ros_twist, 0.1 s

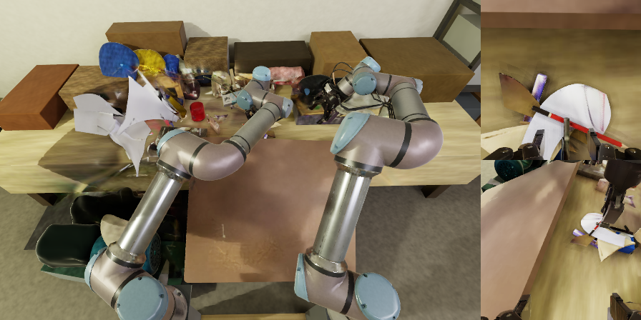R 762 -309 161, 0 55 -84, 97 22 14, 88. L 836 -54 66, 13 0 -99, 4 100 0, 51. Camera -108 36 922, 63 1 -78, -1 -100 -2

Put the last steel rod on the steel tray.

right_twist: {linear: {x: 0.000, y: 0.000, z: 0.000}, angular: {x: 0.00, y: 0.00, z: 0.00}}
right_gripper: {position: 0.088}
left_twist: {linear: {x: -0.005, y: -0.001, z: -0.037}, angular: {x: 0.02, y: 0.06, z: 0.00}}
left_gripper: {position: 0.018}
